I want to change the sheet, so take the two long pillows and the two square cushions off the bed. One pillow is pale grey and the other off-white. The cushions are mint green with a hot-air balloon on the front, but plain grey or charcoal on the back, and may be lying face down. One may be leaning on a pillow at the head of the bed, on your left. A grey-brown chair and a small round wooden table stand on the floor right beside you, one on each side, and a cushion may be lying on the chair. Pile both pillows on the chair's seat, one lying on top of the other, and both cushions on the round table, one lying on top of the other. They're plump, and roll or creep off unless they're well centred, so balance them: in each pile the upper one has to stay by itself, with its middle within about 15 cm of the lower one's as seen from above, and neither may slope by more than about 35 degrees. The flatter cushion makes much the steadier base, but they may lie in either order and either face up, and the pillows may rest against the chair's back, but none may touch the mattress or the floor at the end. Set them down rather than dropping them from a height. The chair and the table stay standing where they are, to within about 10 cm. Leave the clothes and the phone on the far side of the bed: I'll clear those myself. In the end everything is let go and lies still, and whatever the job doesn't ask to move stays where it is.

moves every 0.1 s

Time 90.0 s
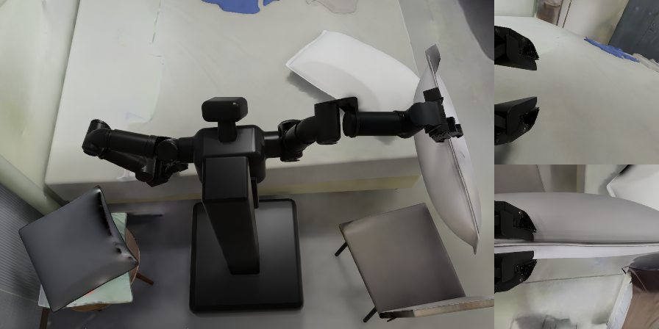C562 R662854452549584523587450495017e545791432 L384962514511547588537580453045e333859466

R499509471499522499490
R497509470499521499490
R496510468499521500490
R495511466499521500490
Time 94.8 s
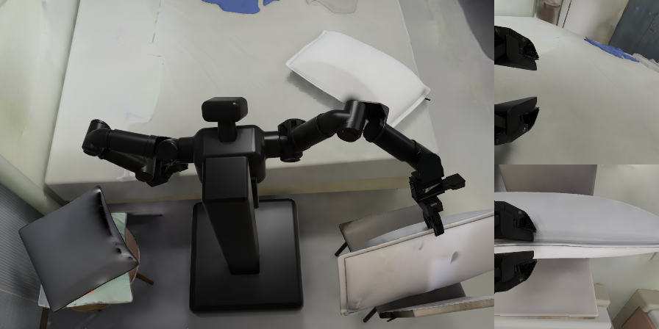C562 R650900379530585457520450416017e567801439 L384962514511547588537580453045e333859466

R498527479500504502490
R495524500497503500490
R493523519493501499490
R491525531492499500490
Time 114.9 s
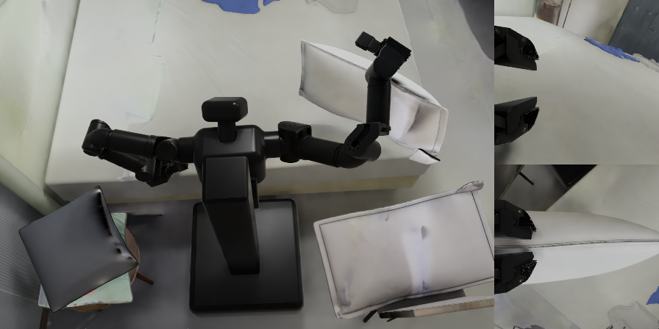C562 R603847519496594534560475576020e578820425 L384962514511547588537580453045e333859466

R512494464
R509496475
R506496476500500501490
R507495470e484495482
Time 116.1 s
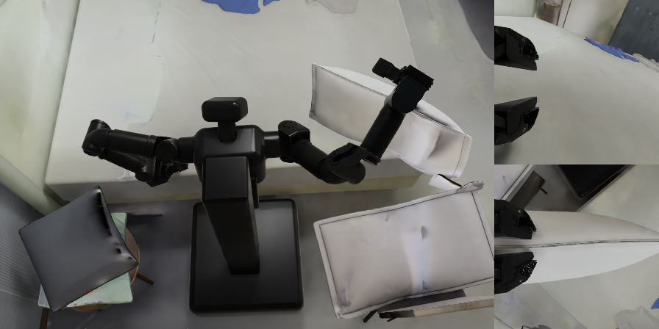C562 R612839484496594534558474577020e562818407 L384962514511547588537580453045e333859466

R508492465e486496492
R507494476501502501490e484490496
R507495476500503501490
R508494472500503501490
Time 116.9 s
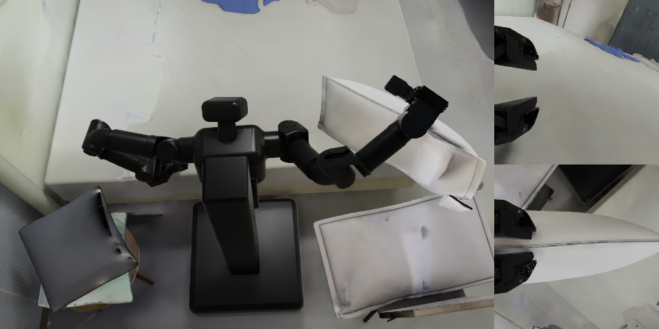C562 R617833461498593536563473573020e554814404 L384962514511547588537580453045e333859466

R510490466500507500490
R508494476500506500490
R509494476499508501490
R510491473500510501490e490482513
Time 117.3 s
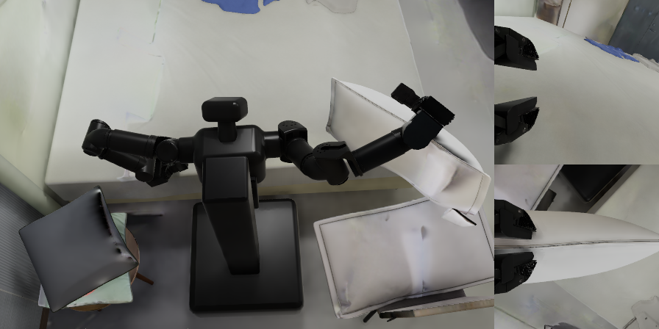C562 R621830451501593537569473567020e549809406 L384962514511547588537580453045e333859466

R513489465499513500490
R510493476499509500490
R510494478499512501490
R513492474500516501490
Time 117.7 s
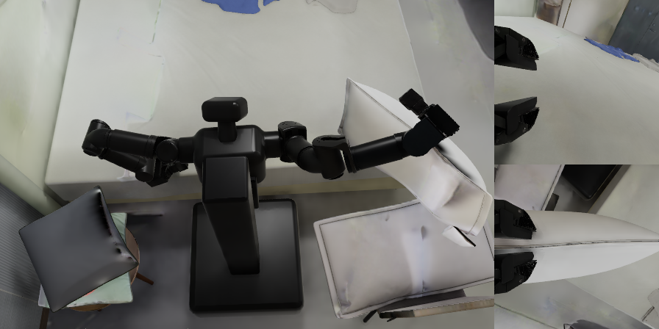C562 R625828440506593536579473555020e547804409 L384962514511547588537580453045e333859466

R511492478500513500490
R511493479500514500490
R513494477500518501490
R514495473500522501490
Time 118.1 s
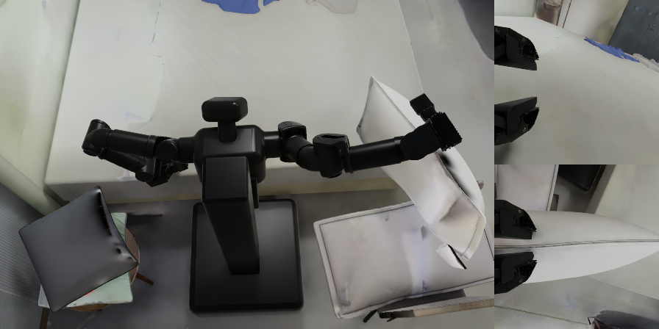C562 R630826430514593534590474536020e546803410 L384962514511547588537580453045e333859466

R514496475500522500490
R513498478499521500490
R512499478499521501490e494488513
R510502479500520501490
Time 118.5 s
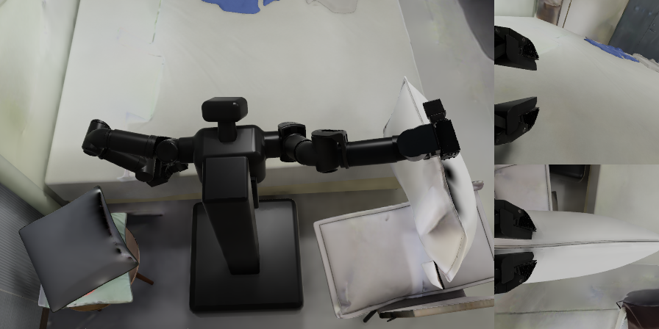C562 R636826421523593529596474508020e544800413 L384962514511547588537580453045e333859466

R510503478499521501490
R509505479499521501490
R509506481499521500490
R509507481500521500490
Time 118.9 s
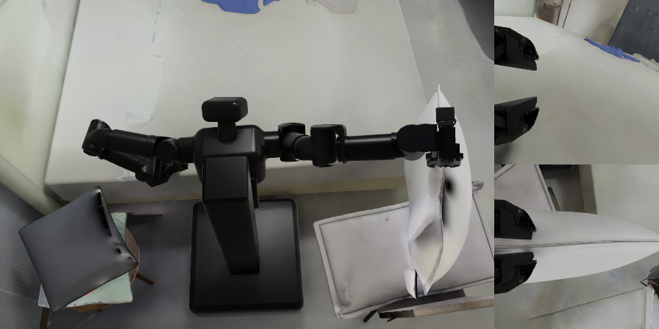C562 R640829413530593521594474479020e542797416 L384962514511547588537580453045e333859466

R508508480500521501490
R507510481499520501490
R508512481499520501490
R507513481499521501490
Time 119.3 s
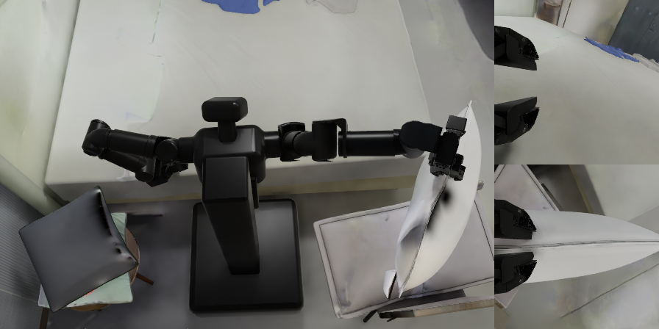C562 R644834405534593513585475453020e543796419 L384962514511547588537580453045e333859466

R507514481499521501490
R507515480499521501490
R507517479499520501490
R506518478499520500490
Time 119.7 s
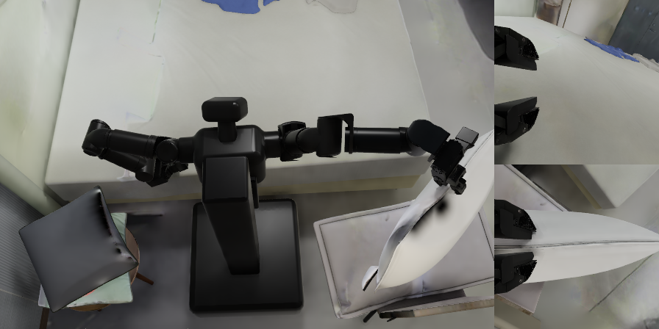C562 R647842398536593503568476431020e547796422 L384962514511547588537580453045e333859466

R506517477499521500490
R506520476499521500490
R507522476499521500490
R506523474499520500490
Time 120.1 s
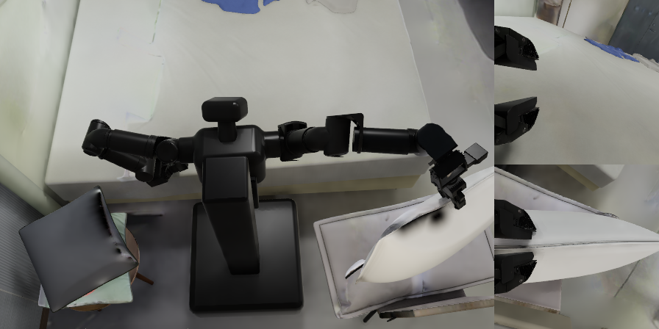C562 R651852390535593493545477414020e554798423 L384962514511547588537580453045e333859466

R505525475499518500490
R504518480499513500490
R503518481499511500490
R504522479500512500490
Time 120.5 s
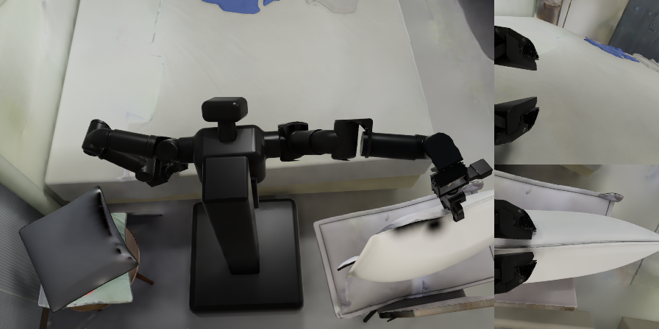C562 R653862382533594487529477407020e560803422 L384962514511547588537580453045e333859466

R503526477499512500490
R502517484499509500490
R501512487499505500490
R501513488499503499490
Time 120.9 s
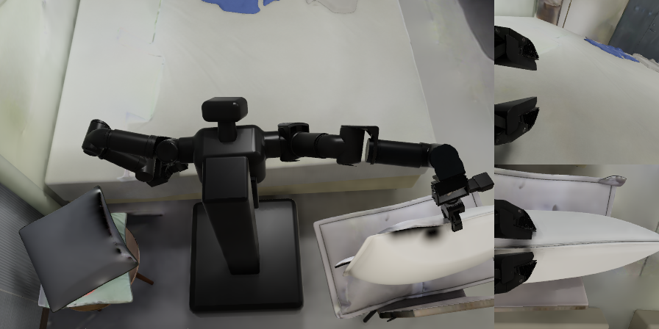C562 R654870377531593483519477405020e564808420 L384962514511547588537580453045e333859466

R500514488499503500490
R499512491
R500509493500502500490
R500508494
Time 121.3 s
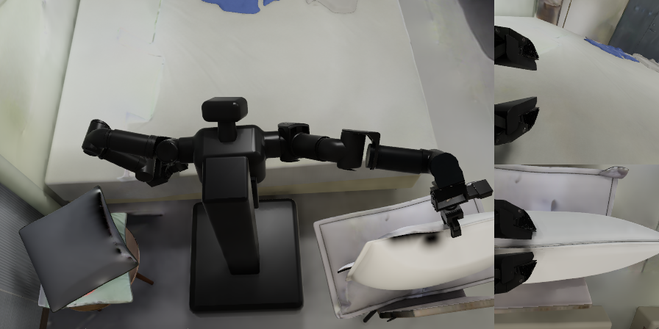C562 R655875374532593483517476404020e565810418 L384962514511547588537580453045e333859466

R499507495
R499507496499501501490
R499507496
R499508497500502501490
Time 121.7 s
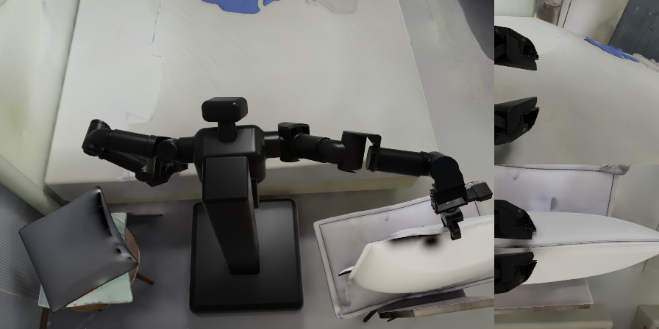C562 R655877372531593482516476404019e565811417 L384962514511547588537580453045e333859466

R498506497
R498503499
R498501499
R498500499
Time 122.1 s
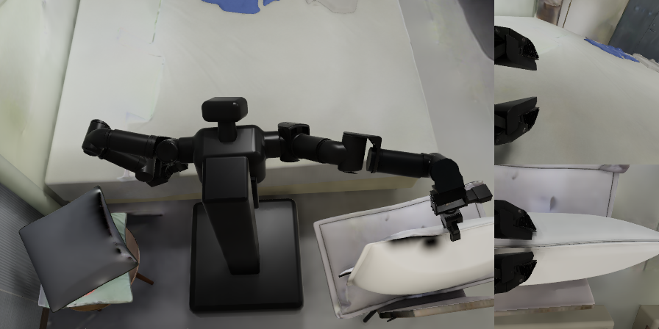C562 R655878372531593482515476404019e566812416 L384962514511547588537580453045e333859466

R498500499
R498500499
hold
hold
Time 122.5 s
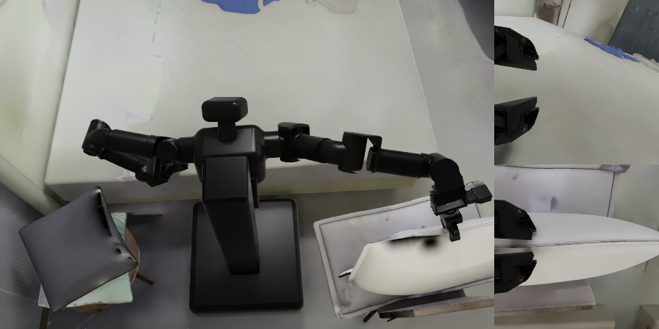C562 R655879372531593482515476404019e565812416 L384962514511547588537580453045e333859466

hold
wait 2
R499511508495500498490
R497523517490500497490
R496528524490498498490
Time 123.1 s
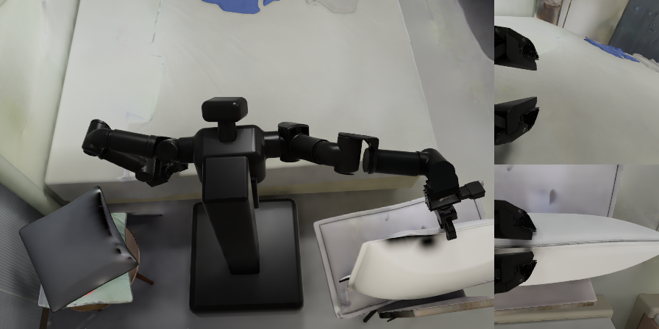C562 R654884374533590471513465407019e562810414 L384962514511547588537580453045e333859466

R497529528490498498490
R496531529489498498490
R496530528490498499490
R496528528490498499490
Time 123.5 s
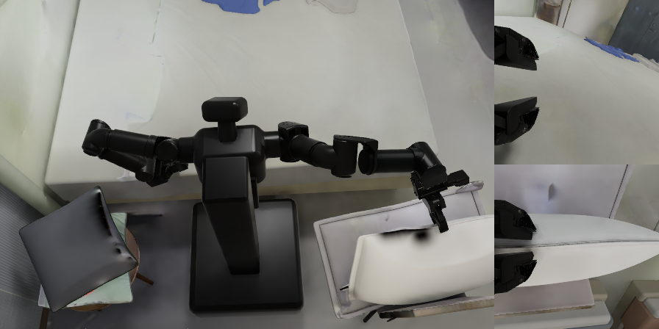C562 R653894383536582456511449415019e559810412 L384962514511547588537580453045e333859466

R496529529489499499490
R495528528490499500490
R494528527489499500490
R494529526488499499490
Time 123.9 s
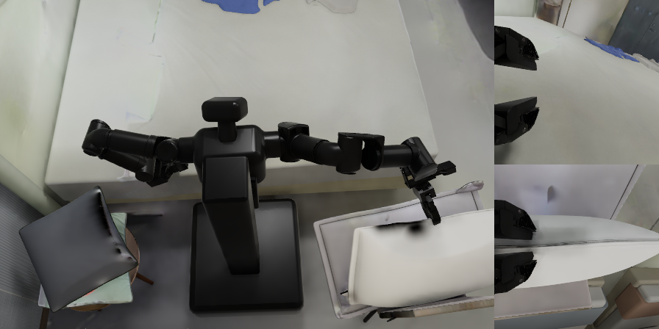C562 R652904393538573443510435424019e564811416 L384962514511547588537580453045e333859466

R494527524489498499490e517509510
R494525524489499499490
R494527526487500499490
R495523522489499499490
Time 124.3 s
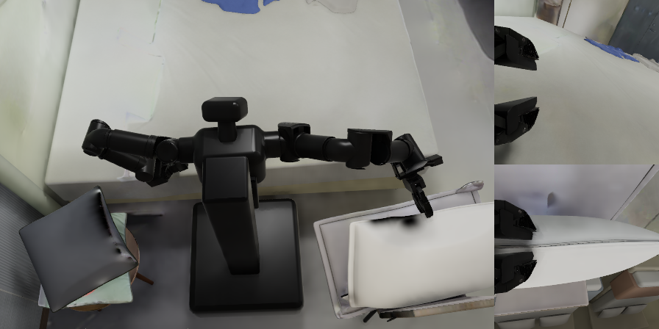C562 R650913402540560431508423437019e573816422 L384962514511547588537580453045e333859466

R495522521488499499490
R495524524485500498490
R496519519489499499490
R497518516489499499490
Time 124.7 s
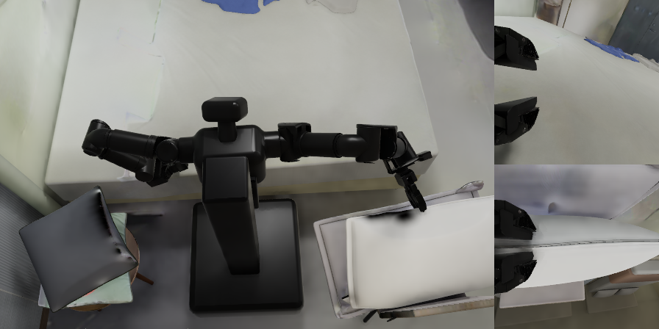C562 R649921409541546422506413452019e583823431 L384962514511547588537580453045e333859466

R497520517486500498490e524523540
R497517515489499499490e518516538
R498515507491500499490
R499517503491501499490
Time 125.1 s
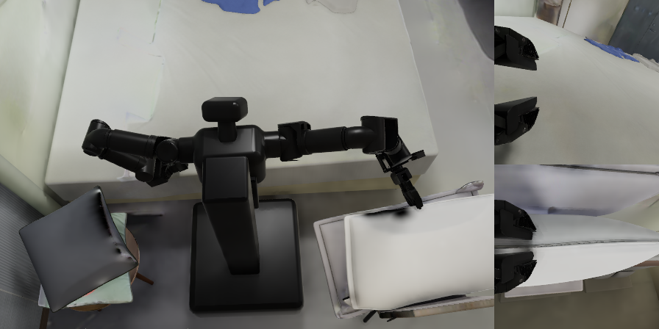C562 R648927413542532415504406466019e590831443 L384962514511547588537580453045e333859466

R499519502491500500490
R498514501493500500490e508517523
R497511497496500500490e504509521
R497509494
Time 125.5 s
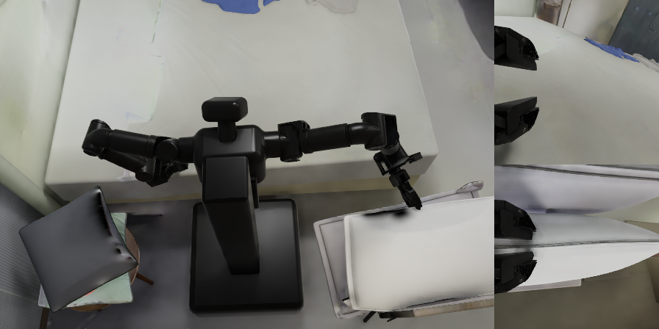C562 R649931413543524413502403474019e593838450 L384962514511547588537580453045e333859466

R497509492498501501490
R496510492
R496510490498501502490
R496511490e502506511
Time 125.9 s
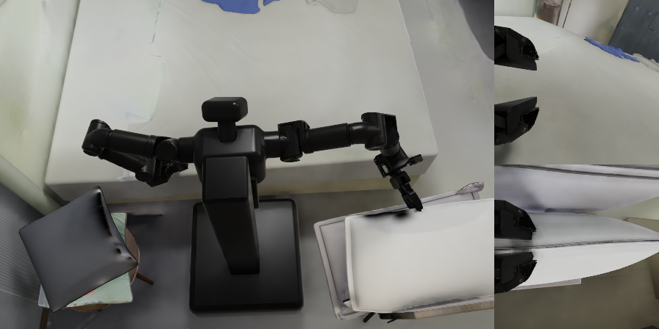C562 R650932411543521412501403477019e593839452 L384962514511547588537580453045e333859466

R495511493e501505512
R494511497
R493512500
R493513500501500503490
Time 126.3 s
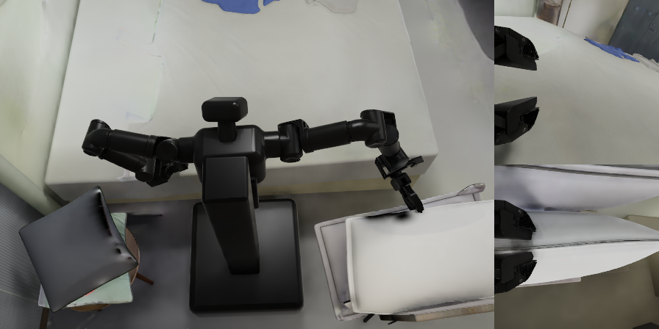C562 R651931410543519412500402479019e593840454 L384962514511547588537580453045e333859466

R493513500501500503490
R493512500501500503490
R493512500502500503490
R492512500502500503490
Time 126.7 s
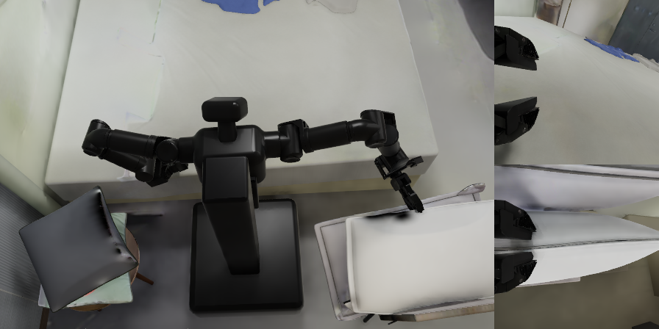C562 R651932410543519412500402479019e593840455 L384962514511547588537580453045e333859466

R492512499502500503490
R492511499502501503490
R492511499501501503490
R492511499501501503490
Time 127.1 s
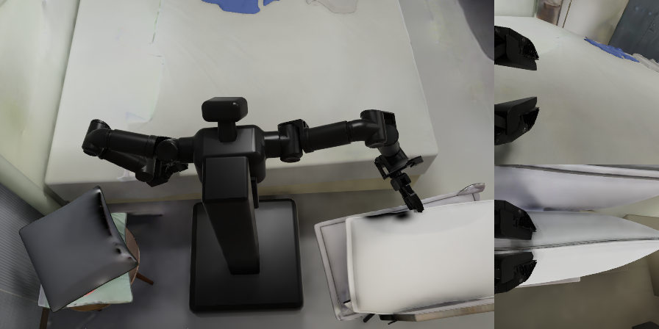C562 R651932410543519412500402479019e593840455 L384962514511547588537580453045e333859466

R492511499501501504490
R492511499502501504490
R492512499502500503490
R492512499502500503490
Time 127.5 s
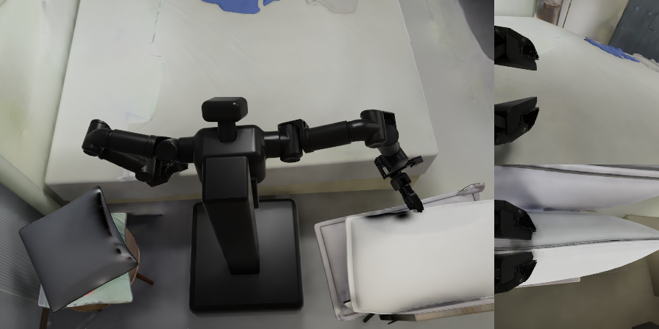C562 R651932410543519412500402479019e593840455 L384962514511547588537580453045e333859466

R492511498501501503490
R492511498501501503490
R492511498501501503490
R492511498501500503490
R492511498501500503490
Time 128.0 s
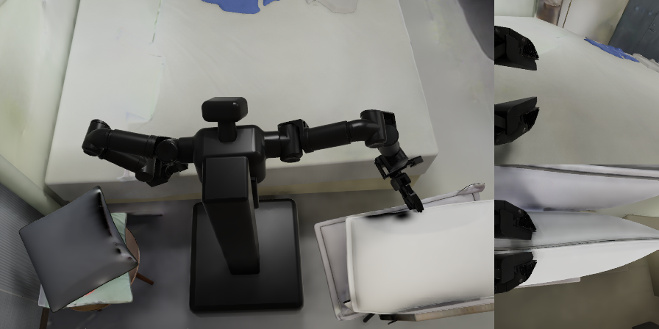C562 R651932410543519412500402479019e593840455 L384962514511547588537580453045e333859466

R492511498501501504490
R492511498501501504490
R492511499501501503490
R492511499502500503490
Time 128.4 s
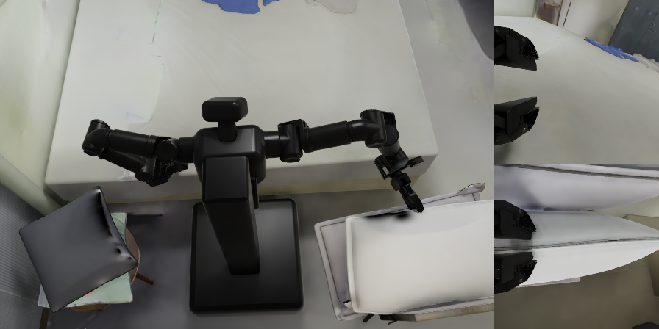C562 R651932410543519412500402479019e593840455 L384962514511547588537580453045e333859466

R492511499502500503490
R492511498501501503490
R492511498501501503490
R492511498501501503490
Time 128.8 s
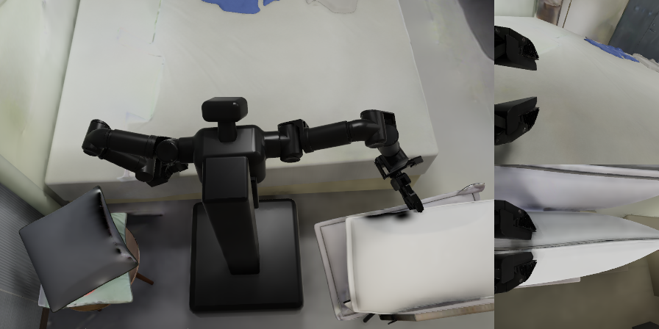C562 R651932410543519412500402479019e593840455 L384962514511547588537580453045e333859466

R492511498501501503490
R492511498501501504490
R492511498501500504527
R492511499501500503527
R492511499502501503523
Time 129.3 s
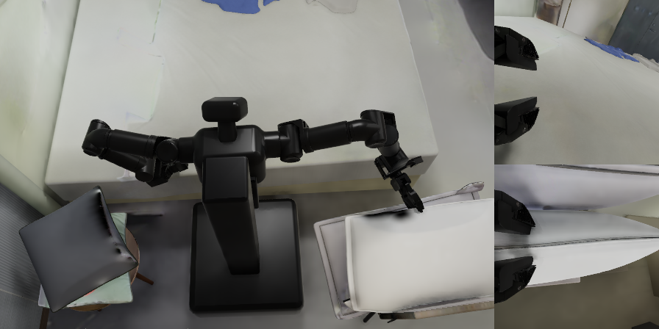C562 R651932410543519412500402478037e593840455 L384962514511547588537580453045e333859466

R492510499501501503511
R492510498501501503505
R491510497501501503500
R491510497501501503500
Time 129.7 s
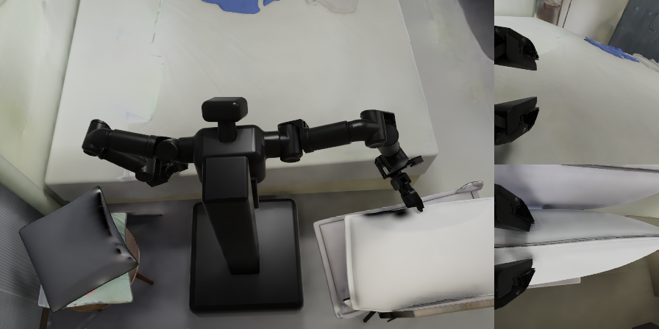C562 R651932410543520412500402478044e593840455 L384962514511547588537580453045e333859466

R492509497501501503500
R492509497501501504500
R488505505500501504500
R484501513500501503500
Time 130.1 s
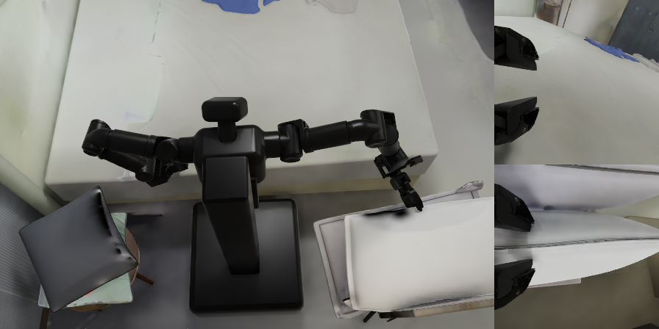C562 R649932411542520412501402478044e593839455 L384962514511547588537580453045e333859466

R480498522
R484493528
R486491530e496487512
R487493527e496487516
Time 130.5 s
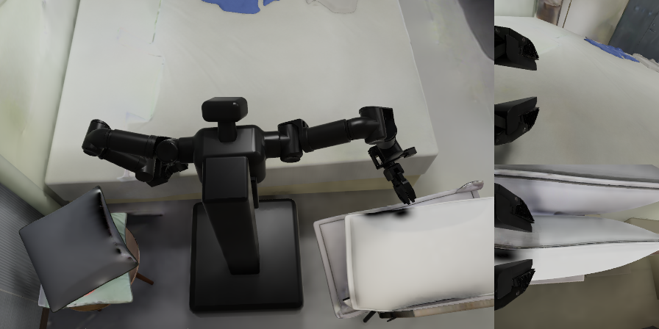C562 R643929421541521411502403478045e592836456 L384962514511547588537580453045e333859466

R490493522
R493497512
R494498510
R493497511e496493513
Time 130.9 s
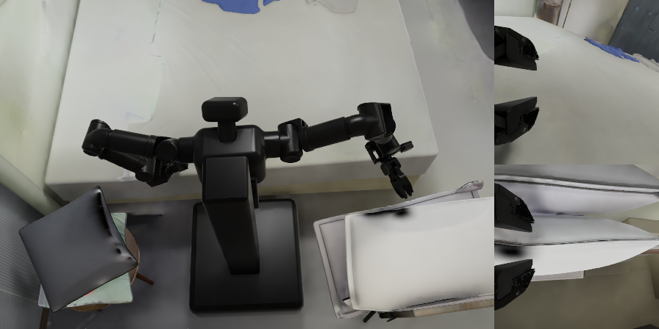C562 R641927426541521411502402478045e592834459 L384962514511547588537580453045e333859466

R493497512e496492516
R496497509
R495499508
R495498508
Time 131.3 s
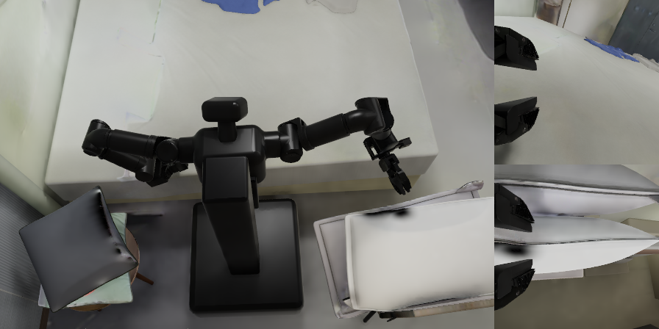C562 R639925429542521412502402478045e590832463 L384962514511547588537580453045e333859466

R495498508e496494514
R495499508e495493517
R497499505
R498501502
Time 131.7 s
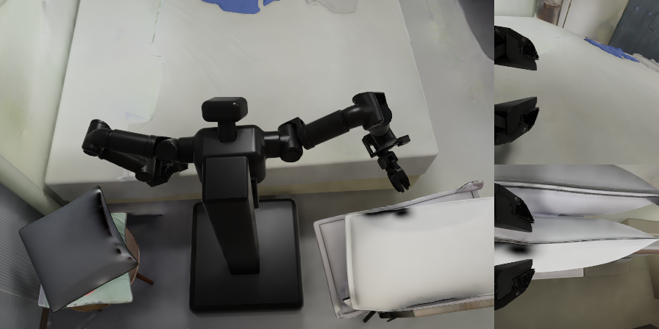C562 R638924431542521412502402478045e589830467 L384962514511547588537580453045e333859466

R498501501
R498501501
R498501501
R498502501
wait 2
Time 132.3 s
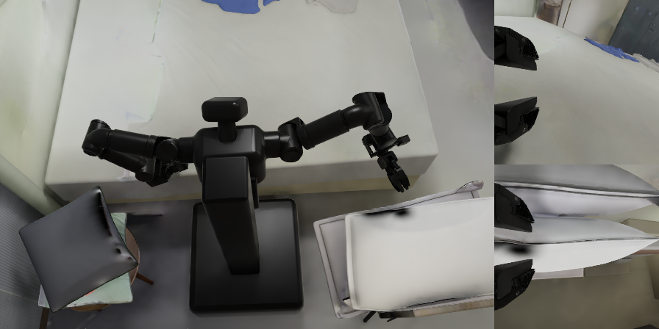C562 R638924431542521412503403478045e589830467 L384962514511547588537580453045e333859466

hold
hold
hold
hold
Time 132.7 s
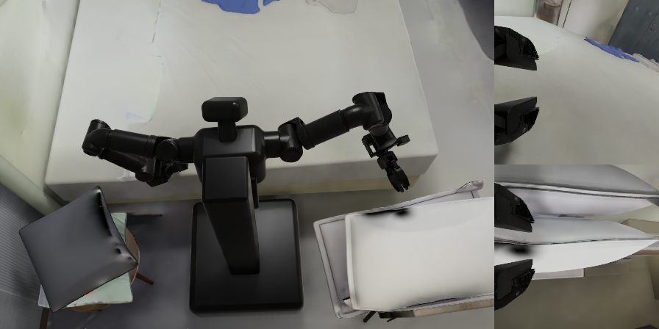C562 R638924431542521412503403478045e589830467 L384962514511547588537580453045e333859466

hold
hold
hold
hold
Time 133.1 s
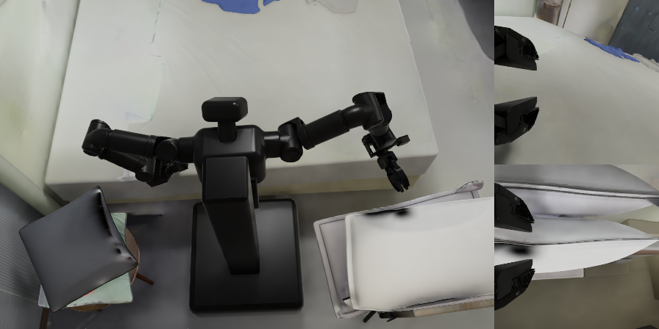C562 R638925431542521412503403478045e589830467 L384962514511547588537580453045e333859466

hold
hold
hold
hold
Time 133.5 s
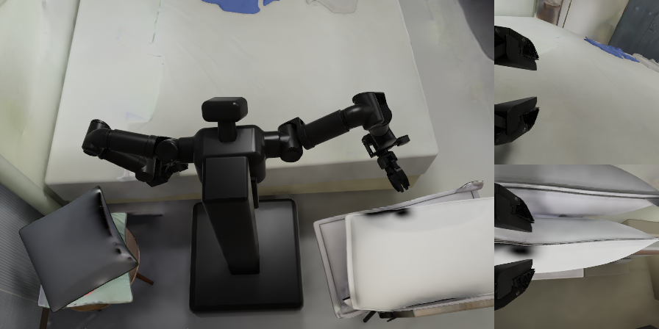C562 R638925431542521412503403478045e589830467 L384962514511547588537580453045e333859466

done
